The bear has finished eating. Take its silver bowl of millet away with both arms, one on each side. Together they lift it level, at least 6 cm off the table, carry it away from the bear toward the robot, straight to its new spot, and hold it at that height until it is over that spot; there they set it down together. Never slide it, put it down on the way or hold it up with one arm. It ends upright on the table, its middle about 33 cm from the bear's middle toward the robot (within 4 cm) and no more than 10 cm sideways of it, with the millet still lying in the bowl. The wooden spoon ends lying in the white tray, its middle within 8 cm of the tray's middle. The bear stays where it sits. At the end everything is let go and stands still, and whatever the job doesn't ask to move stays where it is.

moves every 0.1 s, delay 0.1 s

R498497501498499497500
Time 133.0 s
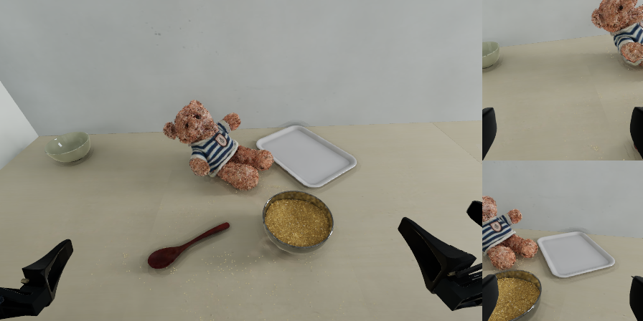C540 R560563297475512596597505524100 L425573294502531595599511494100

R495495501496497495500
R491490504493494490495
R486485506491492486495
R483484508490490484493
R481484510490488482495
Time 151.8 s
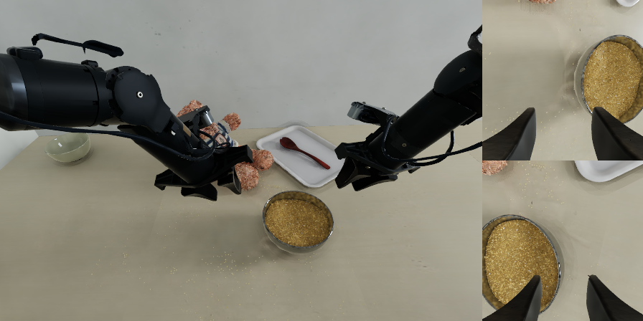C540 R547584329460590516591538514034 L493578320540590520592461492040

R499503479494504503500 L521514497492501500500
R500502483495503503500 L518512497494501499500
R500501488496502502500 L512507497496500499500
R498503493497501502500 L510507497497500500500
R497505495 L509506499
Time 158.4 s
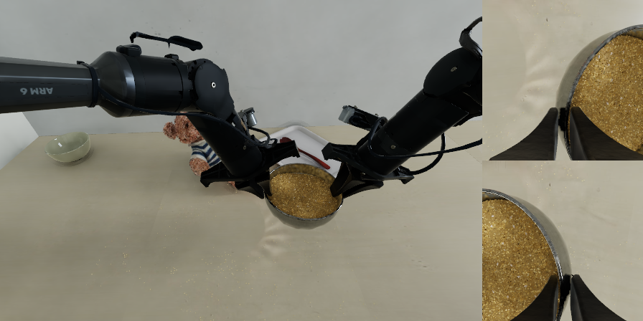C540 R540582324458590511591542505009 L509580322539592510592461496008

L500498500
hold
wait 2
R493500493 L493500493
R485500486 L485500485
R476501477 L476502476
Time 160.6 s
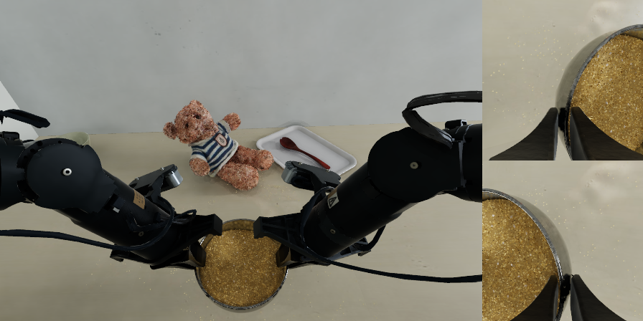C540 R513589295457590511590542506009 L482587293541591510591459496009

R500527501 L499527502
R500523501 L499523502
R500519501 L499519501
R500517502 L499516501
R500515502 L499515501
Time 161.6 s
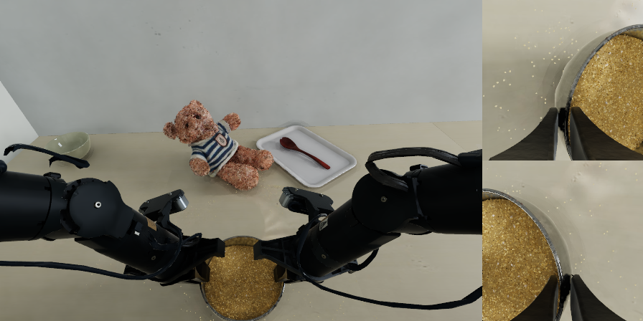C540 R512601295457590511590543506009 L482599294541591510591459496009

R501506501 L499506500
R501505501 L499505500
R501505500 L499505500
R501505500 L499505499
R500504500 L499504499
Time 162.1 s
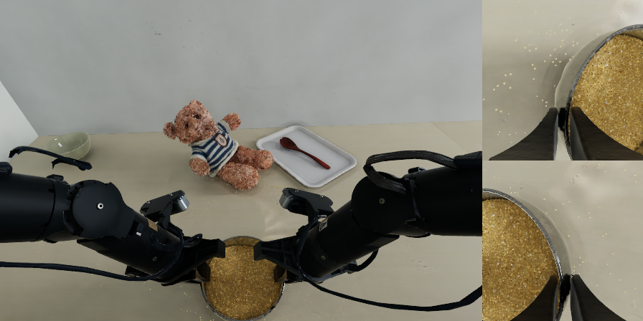C540 R512601296457590512590543506009 L482599294541590511591459495009

R500503499 L499503498
R500502499 L499502497
R500502499 L499502497
R500502499 L499502497
R500502499 L499502497
R500502499 L499502497
L499502498
L499502498
L499502498
L499502498
L499502498
L499501498
L499501498
L499501498
L499501498
L500501498
L500501498
R500501499499500499518 L499501498499500500518
R500501499499500499518 L500501498499500500518
R501502499499500499512 L500501499500500500513
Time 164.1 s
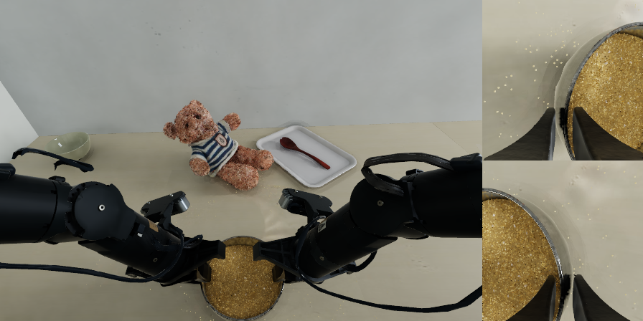C540 R512602295457590512590542506019 L482600294541591510591460494018

R502500501 L500499503
R502500501 L500498504
R502500501 L500498504
L500498504
R505491499 L496490503
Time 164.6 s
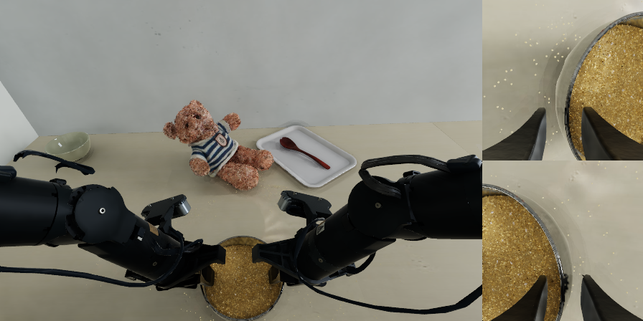C540 R512602295458590511591542506025 L482601293540591509591460493026

R508483498 L493482502
R514472496 L487471499
R518465495 L483463497
R526462495 L475459498
R533462495 L468458499
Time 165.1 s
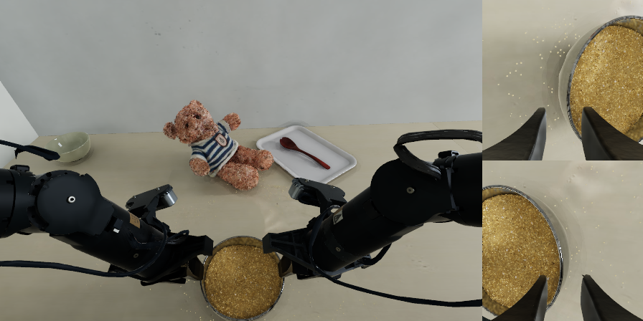C540 R517594294458590512591542506025 L477593292541591510591460495026

R531469496 L470465499
R526476495 L475472499
R515486496 L485482500
R507493497 L493489501
R503497498 L497493502
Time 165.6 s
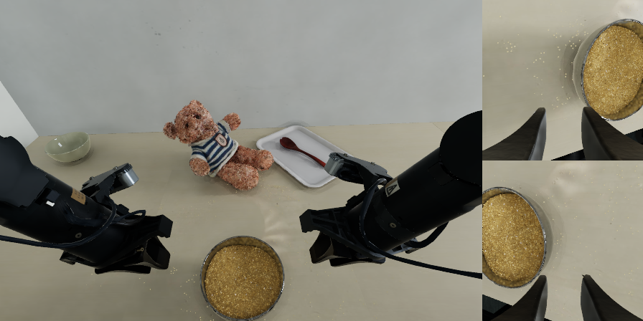C540 R526583294458590511591542505025 L467582291541591509591459496026

R501497499 L499494503
R501497499 L499494503
R501498499 L499494503
L499495503
L500497502
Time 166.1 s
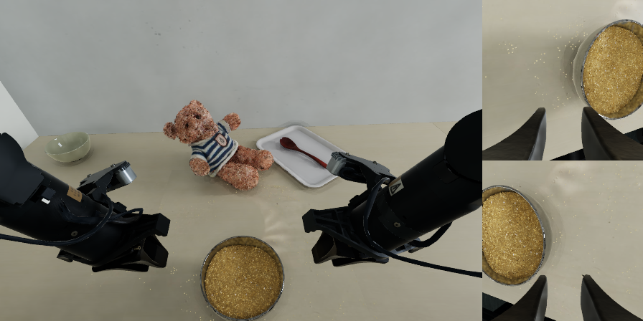C540 R527583293458590511591542505025 L467581291541591510591460495026

hold
hold
hold
hold
hold
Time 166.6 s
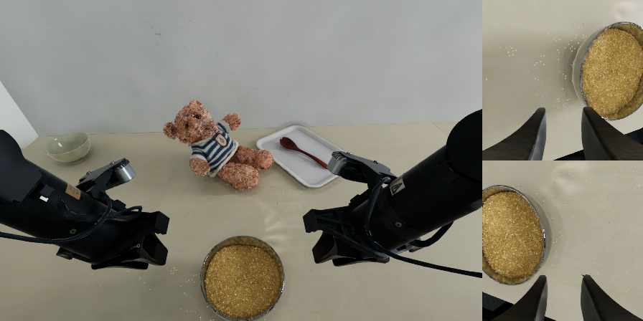C540 R527583293458590511591542506025 L467581292541591510591460494026

hold
hold
hold
hold
hold
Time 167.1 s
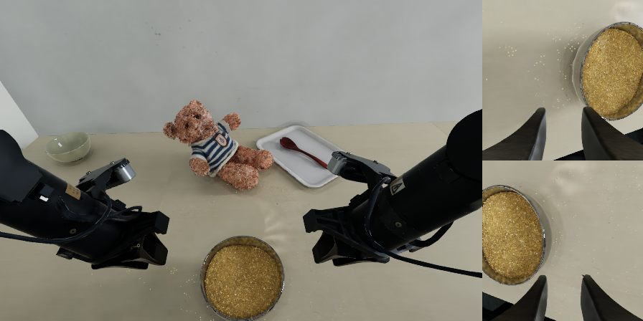C540 R527583293458590511591542506025 L467581292541591510591460494026

hold
hold
hold
hold
hold
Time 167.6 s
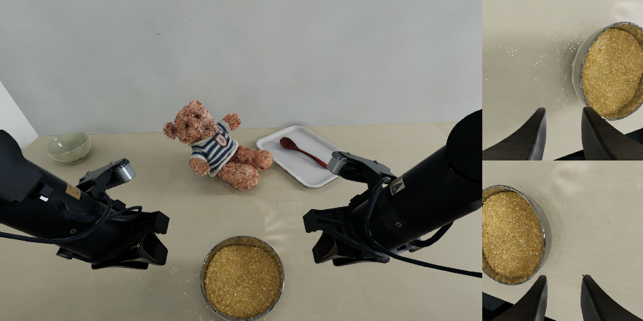C540 R527583293458590511591542506025 L467581292541591510591460494026

done
